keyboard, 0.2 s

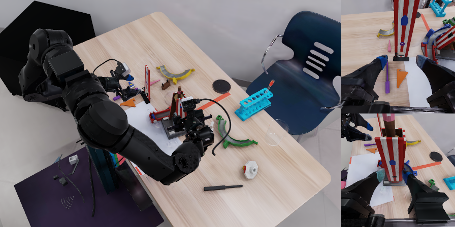R 51 956 668, -29 50 81, 94 1 34, 43. L -132 991 833, 77 50 40, 46 1 -89, 69. Camera 1094, 1 82 57, 100 -1 0

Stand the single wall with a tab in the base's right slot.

R> a1 q1 x43
